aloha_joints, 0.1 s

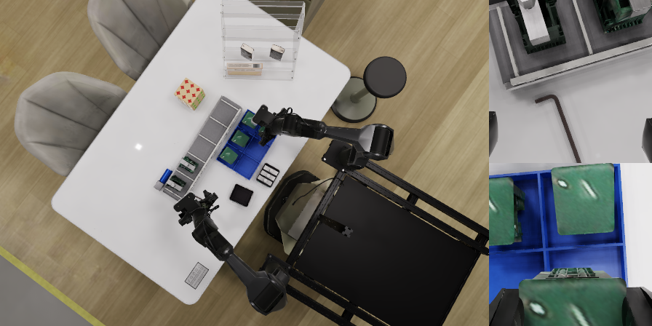R joints 18 94 -74 -5 50 27, 362 -176 142, 33 5 -94, -2 -100 -6, 50. L joints -11 105 -87 -3 52 6, 427 207 162, 45 -13 -88, -31 -95 -2, 79. Camera 326 31 1187, 3 -4 -100, -83 -56 0
[-0.199, 1.827, -1.511, -0.053, 0.911, 0.109, 0.88, 0.320, 1.647, -1.291, -0.095, 0.879, 0.473, 0.56]

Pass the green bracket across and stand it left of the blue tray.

[-0.198, 1.822, -1.500, -0.047, 0.895, 0.118, 0.89, 0.313, 1.681, -1.390, 0.043, 0.963, 0.505, 0.39]
